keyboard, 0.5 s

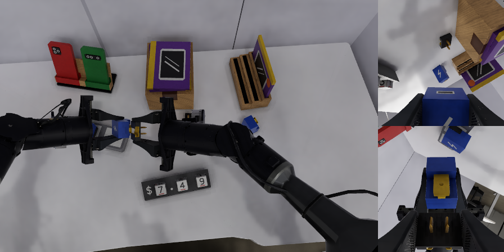R -102 579 222, -86 44 26, -3 48 -88, 38. L -164 630 249, 73 61 31, 2 -48 88, 36. Camera 799, 0 93 37, 100 0 0

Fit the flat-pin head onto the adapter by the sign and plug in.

R> d3 f6 i1 q1 j2 x12 L> x11
